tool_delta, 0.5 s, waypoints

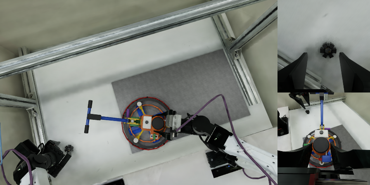R 79 805 23, -96 27 11, 11 -3 99, 62. L -340 885 -90, -5 100 1, 81 5 -58, 64. Camera 956, 0 98 19, 100 0 0

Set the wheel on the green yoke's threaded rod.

R500500500500500500459 L502509509496502501499
